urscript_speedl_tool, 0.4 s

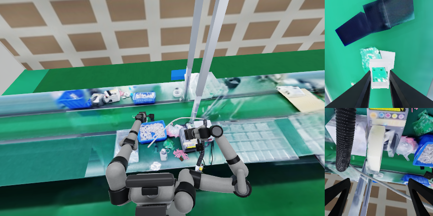R 194 847 465, 5 86 51, -98 13 -13, 89. L -211 1126 771, 1 95 33, 6 32 -94, 28. Camera 1160, -2 78 63, 100 3 0

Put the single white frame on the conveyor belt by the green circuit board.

speedl(in_tool([0.000, 0.000, 0.000, 0.00, 0.00, 0.00]), a=5) # right
rq_move(2) # right
speedl(in_tool([0.002, 0.006, 0.007, -0.01, 0.00, 0.01]), a=5) # left
rq_move(135) # left
